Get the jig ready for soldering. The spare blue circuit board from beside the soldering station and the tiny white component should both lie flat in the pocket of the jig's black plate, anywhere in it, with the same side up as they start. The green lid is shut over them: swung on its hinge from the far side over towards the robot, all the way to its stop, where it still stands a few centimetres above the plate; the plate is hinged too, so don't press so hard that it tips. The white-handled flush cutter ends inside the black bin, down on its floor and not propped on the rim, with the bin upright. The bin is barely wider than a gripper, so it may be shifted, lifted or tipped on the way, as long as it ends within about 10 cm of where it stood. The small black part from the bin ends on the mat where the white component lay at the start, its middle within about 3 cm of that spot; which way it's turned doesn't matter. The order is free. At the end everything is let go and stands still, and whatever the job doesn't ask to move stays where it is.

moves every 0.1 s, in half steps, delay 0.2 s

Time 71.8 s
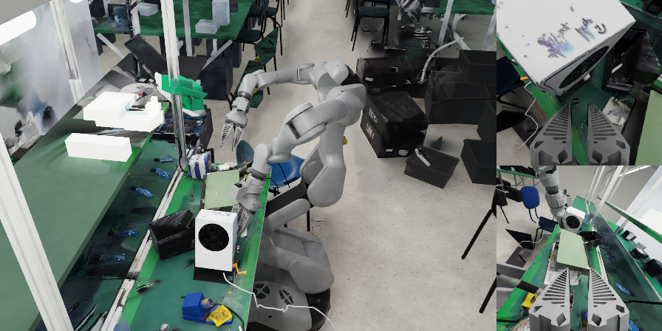C535 R477764665474555421406467508047e576731771 L488797563466590473436499577038e540655544

hold
hold
hold
hold
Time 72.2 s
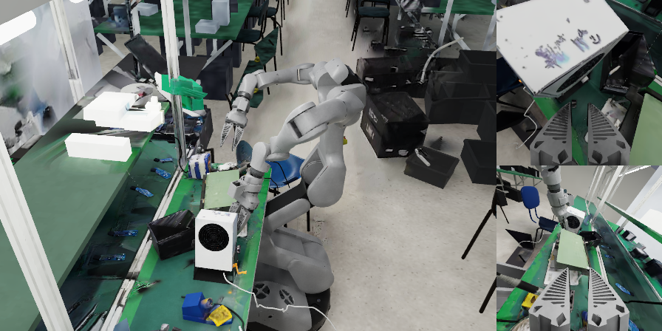C535 R477764665474555421406467508047e576731771 L486796563466590473436498577038e541654544

hold
hold
hold
hold
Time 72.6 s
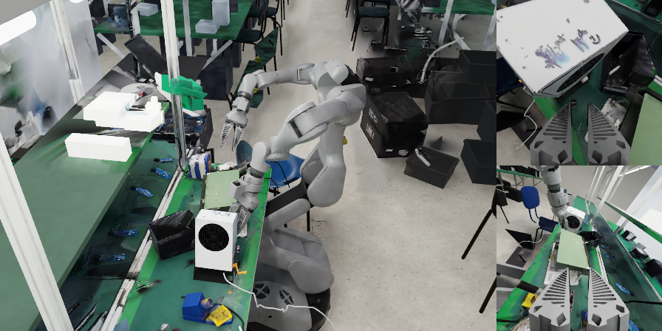C535 R477764665474555421406467508047e576731771 L486796564466590473436498577038e542654544

hold
hold
hold
hold
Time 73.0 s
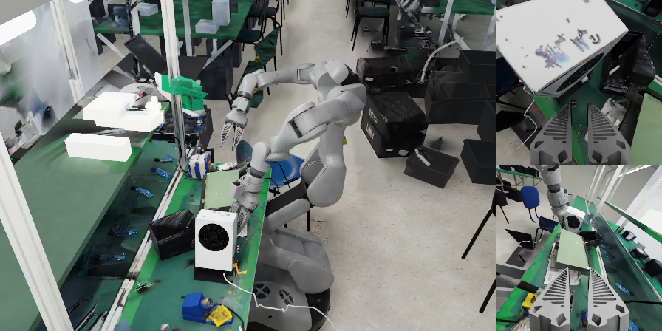C535 R477764665474555421406467508047e576731771 L487796564466590473436498577038e542654544

done
